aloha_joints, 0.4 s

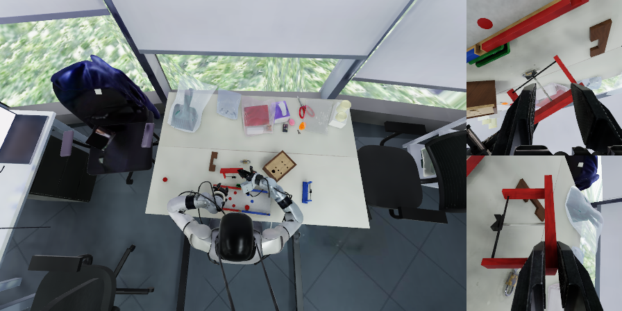R joints -44 -50 31 -14 -10 -6 43, 319 -8 138, 41 79 -45, 49 23 84, 10. L joints -60 59 -43 -47 49 -45 -88, 245 72 117, 65 -15 -75, 45 87 21, 33. Camera 70 26 1122, 32 0 -95, 5 -100 1
[-1.041, 1.027, -0.743, -0.815, 0.850, -0.780, -1.538, 0.40, -0.771, -0.868, 0.542, -0.239, -0.181, -0.099, 0.748, 0.12]

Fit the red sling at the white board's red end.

[-1.435, 0.999, -1.191, -0.841, 0.929, -0.728, -1.606, 0.39, -0.796, -0.873, 0.519, -0.237, -0.184, -0.093, 0.742, 0.00]
